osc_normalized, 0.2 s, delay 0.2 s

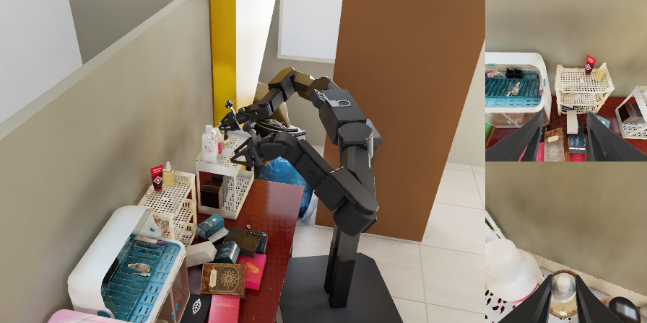R 453 -347 394, 92 -1 -40, -1 -100 0, 24. L 437 272 635, 85 -32 -42, -35 -94 0, 46. Camera 552 1504 1459, -9 -82 -56, -99 11 0

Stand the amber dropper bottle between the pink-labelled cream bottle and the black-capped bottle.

[-0.002, -0.002, -0.033, -0.001, -0.001, 0.001, 0.76, 0.000, 0.000, 0.000, 0.000, 0.000, 0.000, 0.07]
